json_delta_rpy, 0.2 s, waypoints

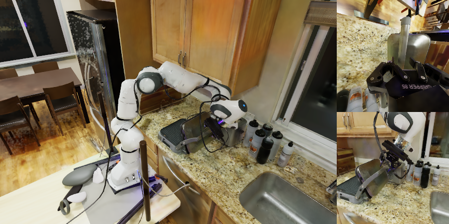R 464 -184 277, -4 55 -83, -6 83 55, 54. Camera -319 -803 1060, 51 67 -55, 80 -60 0

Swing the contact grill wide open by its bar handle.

{"arm": {"position": {"x": -2.3, "y": -19.9, "z": 37.3}, "rotation": {"roll": -0.1, "pitch": 0.2, "yaw": 0.0}, "grip": 0.65}}
